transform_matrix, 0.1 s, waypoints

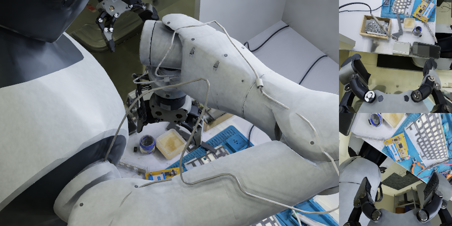R 253 -21 189, -6 -5 -100, 69 -73 0, 120. L 361 243 186, 9 -74 -67, -99 -11 -1, 120. Camera -112 -478 1087, 36 45 -81, 78 -62 0
right matrix: 0.726 0.685 -0.057 0.253 0.684 -0.728 -0.047 -0.021 -0.074 -0.005 -0.997 0.189; gripper: 0.120
left matrix: 0.068 -0.994 0.088 0.361 -0.662 -0.110 -0.741 0.243 0.746 -0.008 -0.666 0.186; gripper: 0.120

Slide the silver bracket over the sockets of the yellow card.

right matrix: 0.714 0.698 -0.055 0.237 0.697 -0.716 -0.045 -0.009 -0.071 -0.007 -0.997 0.170
left matrix: -0.008 -1.000 0.006 0.353 -0.681 0.001 -0.732 0.240 0.732 -0.010 -0.681 0.188
